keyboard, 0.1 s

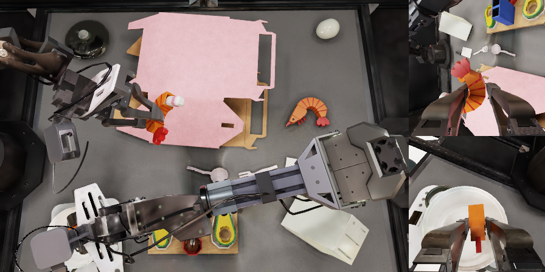R -257 599 -39, -73 67 -13, -34 -19 92, 20. L -91 470 147, 70 68 -20, -70 71 -2, 25. Camera 698, -1 97 24, 100 1 0

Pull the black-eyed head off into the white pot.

R> f2 x19 L> x25
